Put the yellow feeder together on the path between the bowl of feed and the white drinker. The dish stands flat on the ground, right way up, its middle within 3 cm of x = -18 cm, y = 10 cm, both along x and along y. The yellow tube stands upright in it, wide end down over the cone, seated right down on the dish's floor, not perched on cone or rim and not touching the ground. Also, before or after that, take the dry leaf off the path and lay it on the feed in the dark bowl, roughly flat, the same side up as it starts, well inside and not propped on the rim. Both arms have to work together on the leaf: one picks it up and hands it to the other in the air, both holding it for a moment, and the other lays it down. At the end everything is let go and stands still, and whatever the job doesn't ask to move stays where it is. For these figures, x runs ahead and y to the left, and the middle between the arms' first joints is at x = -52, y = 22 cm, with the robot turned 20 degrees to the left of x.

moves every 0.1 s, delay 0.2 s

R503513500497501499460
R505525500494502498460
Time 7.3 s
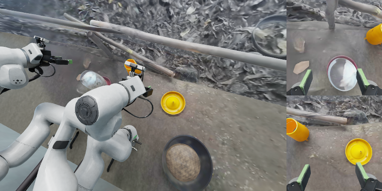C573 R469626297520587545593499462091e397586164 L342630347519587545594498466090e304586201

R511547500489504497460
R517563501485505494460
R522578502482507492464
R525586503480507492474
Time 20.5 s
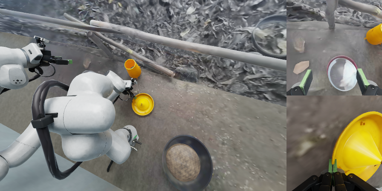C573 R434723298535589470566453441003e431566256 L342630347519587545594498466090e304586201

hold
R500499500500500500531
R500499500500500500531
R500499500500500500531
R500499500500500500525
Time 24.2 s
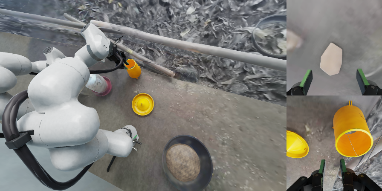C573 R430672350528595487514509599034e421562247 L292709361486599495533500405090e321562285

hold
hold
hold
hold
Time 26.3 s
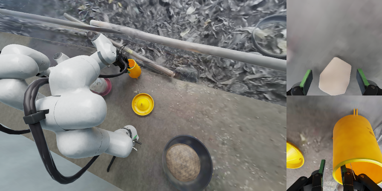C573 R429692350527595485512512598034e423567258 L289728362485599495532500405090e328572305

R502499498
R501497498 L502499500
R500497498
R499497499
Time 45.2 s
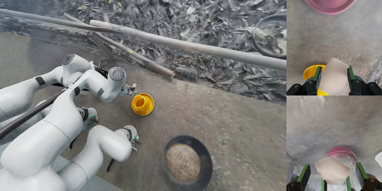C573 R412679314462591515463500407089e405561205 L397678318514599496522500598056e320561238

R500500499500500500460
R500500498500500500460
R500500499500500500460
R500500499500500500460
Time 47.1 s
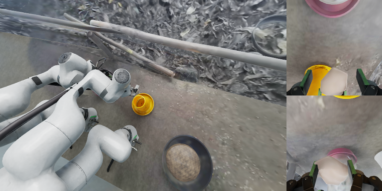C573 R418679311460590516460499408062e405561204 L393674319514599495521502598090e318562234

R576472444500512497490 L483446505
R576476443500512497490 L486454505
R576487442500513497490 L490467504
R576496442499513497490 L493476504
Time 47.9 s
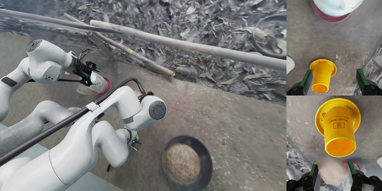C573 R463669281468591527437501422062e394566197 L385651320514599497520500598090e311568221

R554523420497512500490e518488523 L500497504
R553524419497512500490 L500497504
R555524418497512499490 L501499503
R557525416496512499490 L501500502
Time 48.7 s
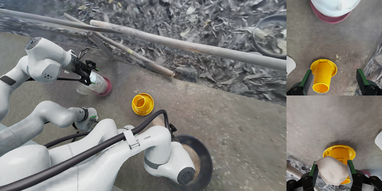C573 R493679237477590538417503444062e403562206 L385650321514599496522500598090e312568222

R558529409494511501490
R559529410495511502490
R559530412496512502490
R558531413495511502490
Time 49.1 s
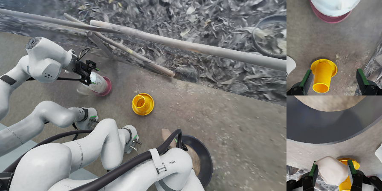C573 R507685213483590540410503456062e421559209 L385651321514599496522501598090e312568223

R552534420495510503490
R546537428496508503490
R534543449497504504490
R523549466497502504490
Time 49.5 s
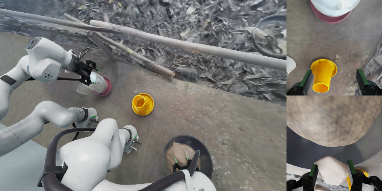C573 R522691190490591541405503470062e443562212 L385651321514599496522501598090e312568223

R514546481497499503490
R510540490498498502490
R509531492497498501490
R509525492497499500490
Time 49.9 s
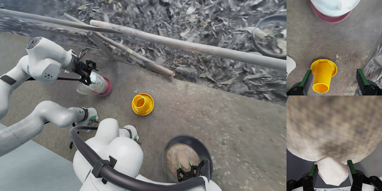C573 R527703182489590541404500473062e460568213 L385651321514599496522501598090e312568223

R509517492497499499490
R508511492497499499490
R508507492497499499490
R507506493497499499490
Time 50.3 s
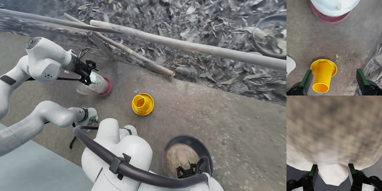C573 R527709181487590541404499473062e466572214 L385650321514599496522500598090e312568223

R507506493497499499490
R506506494
R505506495
R503504496
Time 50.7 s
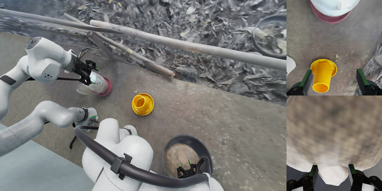C573 R528709181488591541404499473062e467572214 L385650321514599496522500598090e312568222

R502503497
hold
hold
hold
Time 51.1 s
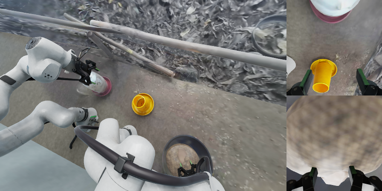C573 R529710180488591539404499472062e468573214 L385650321514599496522500598090e312568222

hold
R499499501
R499499501
R499499501
R499499501
R499499501
R499499501
R499498501500500500529
R499498501500500500529
R499498501500500500529
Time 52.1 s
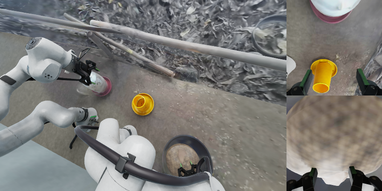C573 R529711179488591539404499472062e468573214 L385651321514599496522501598090e312568222

R499498501500500500520
R500488497500500500510
R501478492
R503459487
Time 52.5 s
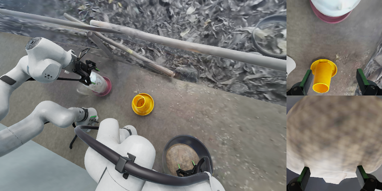C573 R529711179488591539404499472091e468573214 L385651321514599496522501598090e312568222

R502442483
R501432483
R500429485
R499438488501502502500
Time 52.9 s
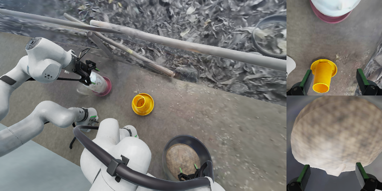C573 R531701176489592538405501470091e464570213 L385651321514599496522501598090e312568222

R498447491501502502500
R497463493500502503500
R496474494500502504500
R495485497499502504500
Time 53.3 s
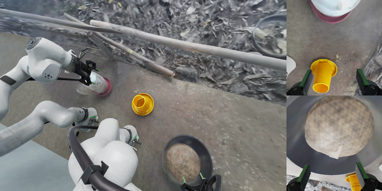C573 R533683172491591539404503471091e455566211 L385651321514599496522501598090e312568222

R495493498499501504500
R495496498499501504500
R495497499500501504500
R495497499500501504500
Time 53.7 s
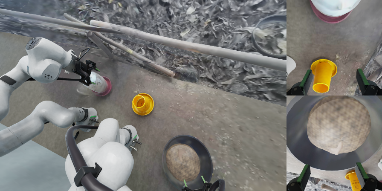C573 R533678171491592539404503471091e453565211 L385651321514599496522501598090e312568222

R496497499500501504500
R497498498499501503500
R498499498
hold
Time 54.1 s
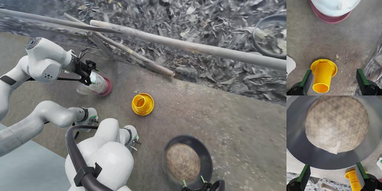C573 R532678172489591540404501471091e453565211 L385651321514599496522501598090e312568222

hold
hold
hold
hold
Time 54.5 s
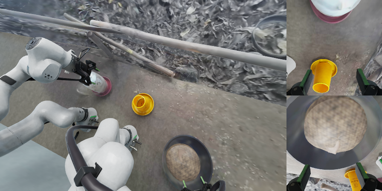C573 R531677171488591539404500472091e453565211 L385651321514599496522501598090e312568222

hold
hold
hold
hold
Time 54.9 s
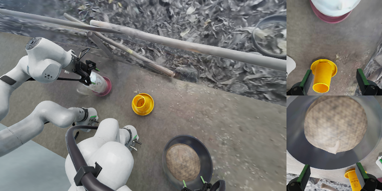C573 R531677171488591539404500472091e453565211 L385651321514599496522501598090e312568222

hold
hold
hold
hold
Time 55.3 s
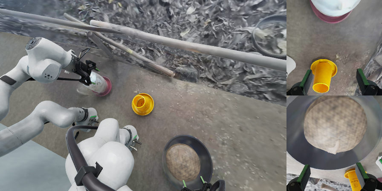C573 R531678171488591539404499472091e453565211 L385651321514599496522501598090e312568222

hold
hold
hold
hold
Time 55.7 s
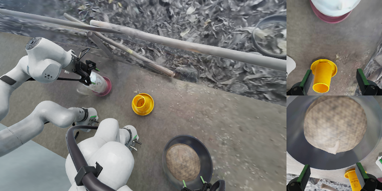C573 R531678171488591539404499472091e453565211 L385651321514599496522501598090e312568222

hold
hold
hold
hold
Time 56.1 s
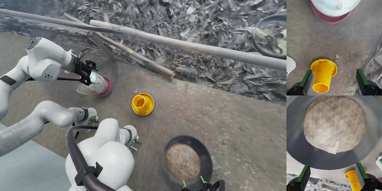C573 R531678171488591539404499472091e453565211 L385651321514599496522501598090e312568222

done
